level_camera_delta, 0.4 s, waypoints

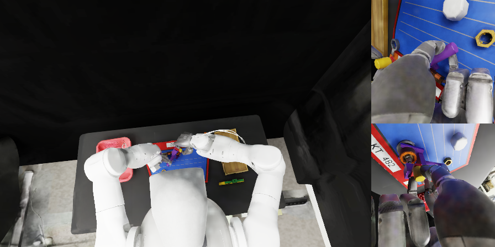R -37 1167 384, -15 99 -9, 60 2 -80, 15, tips -46 -83 193, -43 -106 194, -26 -77 96, -8 -80 90, 10 -87 79. L -107 1234 325, 60 71 -37, -61 71 36, 15, tips -44 84 190, -44 108 192, -25 79 99, -6 81 93, 14 87 83. Camera 1295, -1 90 43, 100 1 0

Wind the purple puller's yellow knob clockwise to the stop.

R497500496500500500485t500500500 L500500500500500500485t500499500i500500500
